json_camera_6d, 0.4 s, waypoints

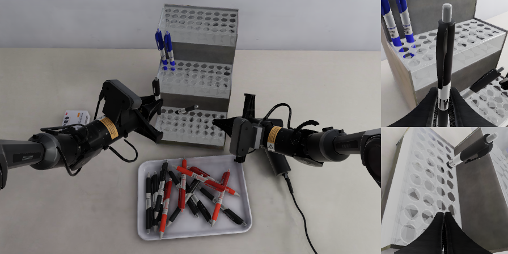R 72 -11 761, -77 -21 60, 13 -98 -18, 0. L -80 -57 700, 63 -45 63, 74 58 -33, 10. Camera 718, -2 -52 -85
{"right": {"position": [0.072, -0.011, 0.761], "rotation": [-0.621, 0.062, -0.782, 0.125, -0.976, -0.176], "gripper": 0.000}, "left": {"position": [-0.080, -0.057, 0.700], "rotation": [0.215, -0.677, -0.704, 0.743, 0.581, -0.332], "gripper": 0.010}}

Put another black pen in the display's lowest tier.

{"right": {"position": [0.072, -0.001, 0.768], "rotation": [-0.635, 0.056, -0.770, 0.097, -0.984, -0.152], "gripper": 0.000}, "left": {"position": [-0.066, -0.070, 0.715], "rotation": [0.172, -0.664, -0.728, 0.732, 0.581, -0.356], "gripper": 0.000}}
